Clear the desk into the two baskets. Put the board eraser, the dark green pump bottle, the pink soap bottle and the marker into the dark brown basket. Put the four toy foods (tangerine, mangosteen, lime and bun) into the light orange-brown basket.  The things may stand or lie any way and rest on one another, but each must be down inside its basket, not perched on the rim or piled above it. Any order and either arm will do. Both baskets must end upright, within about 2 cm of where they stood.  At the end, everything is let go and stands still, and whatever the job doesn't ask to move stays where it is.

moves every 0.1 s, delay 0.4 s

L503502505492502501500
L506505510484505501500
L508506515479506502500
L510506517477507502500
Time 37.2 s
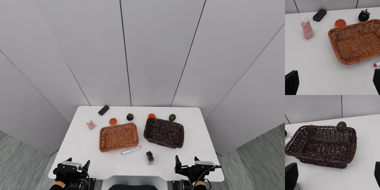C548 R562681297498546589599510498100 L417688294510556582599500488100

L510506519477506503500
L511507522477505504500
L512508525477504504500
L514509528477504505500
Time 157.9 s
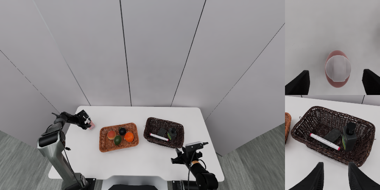C548 R556684309483565574598501521032 L392730374532590531571499430071

L503511502
L503511502
L502508501
L502506500
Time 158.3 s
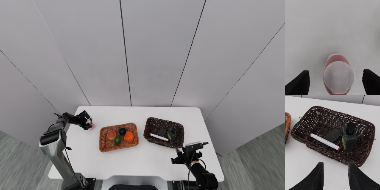C548 R556684309483565574598501521032 L393734374532590531571499429071

L501503500
L501503499
L501503499
L501503499
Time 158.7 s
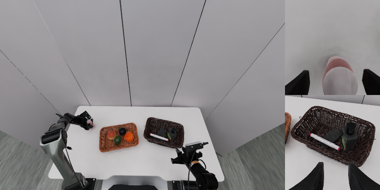C548 R556684309483565574598501521032 L393736375532590531571499430071

L501502499
hold
hold
hold
hold
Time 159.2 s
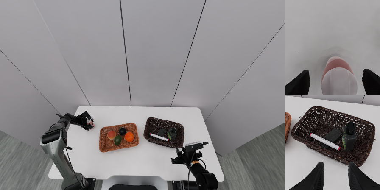C548 R556684309483565574598501521032 L394737375531590531571499429071

hold
L500500500501500501460
L500500500501500501460
L500499501501500500460
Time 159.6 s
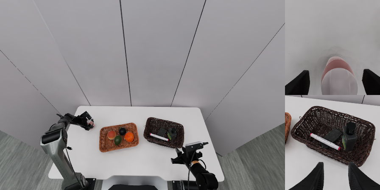C548 R556684309483565574598501521032 L394737375531590531571500430071

L500497501501500500462
L500497501500500500471
L499498501500500500471
L499498501500500500471
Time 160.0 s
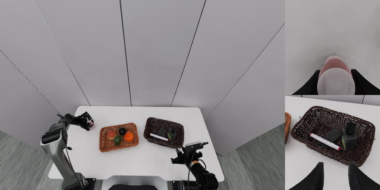C548 R556684309483565574598501521032 L394737375531590531571500429034

L499498501
L500498501
L500498501
hold
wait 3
